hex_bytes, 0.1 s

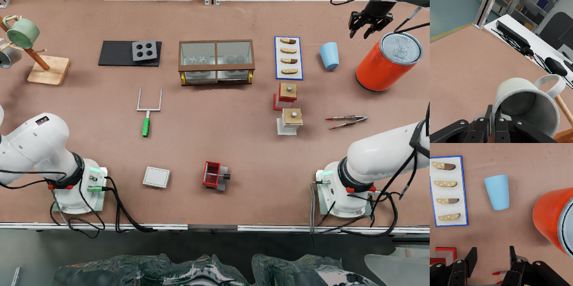R 543 757 726, 0 100 0, 100 0 -8, 50. L -979 919 738, 6 47 88, 84 -50 22, 8. Camera 1034, -1 93 36, 100 1 0

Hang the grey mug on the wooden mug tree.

8008008008008008007107B283780E800800800FFA
